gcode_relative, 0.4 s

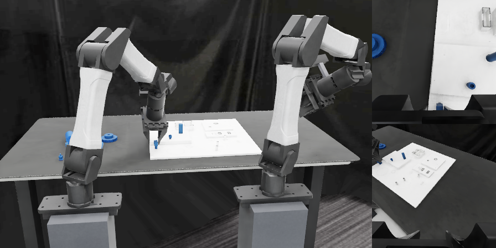R 239 -431 157, 67 46 -58, 57 -82 1, 48. L 356 59 33, 51 9 -86, 11 -99 -4, 31. Camera -843 66 496, 94 -9 -32, -10 -100 0

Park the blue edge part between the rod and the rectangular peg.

T1 G91 G1 X0.0 Y0.0 Z0.0 A0.0 B0.0 C0.0 S48.2
T2 G91 G1 X0.0 Y0.1 Z0.2 A0.1 B0.0 C-0.1 S30.3
